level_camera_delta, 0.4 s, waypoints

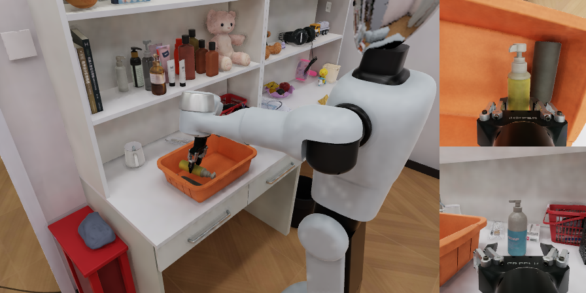R 116 750 1350, -89 18 41, 41 0 91, 84. L -108 765 1054, -23 97 -2, -53 -14 -83, 41. Camera 835, 0 53 85, 100 0 0

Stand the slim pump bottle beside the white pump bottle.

R500500500500500500501 L502470502501501500476
